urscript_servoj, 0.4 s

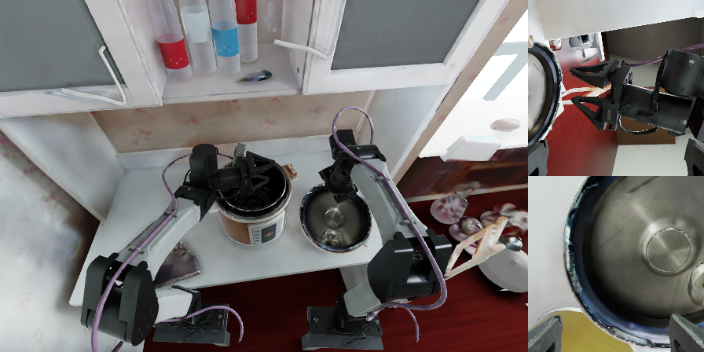R joints 7 90 87 -68 6 71, 344 -205 216, 32 -6 -94, -86 -43 -26, 61. L joints -13 75 54 8 56 -71, 322 10 322, 33 -94 -12, -9 -16 98, 78. Camera -103 9 823, 63 2 -78, 3 -100 0
servoj([0.1257, 1.5708, 1.5135, -1.1937, 0.1077, 1.2381]) # right
rq_move(82) # right
servoj([-0.2318, 1.3093, 0.9450, 0.1337, 0.9826, -1.2392]) # left
rq_move(34) # left

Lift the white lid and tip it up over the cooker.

servoj([0.1257, 1.5733, 1.5164, -1.1958, 0.1198, 1.2414]) # right
rq_move(80) # right
servoj([-0.2403, 1.3735, 0.9223, 0.3291, 1.1340, -1.3184]) # left
rq_move(23) # left
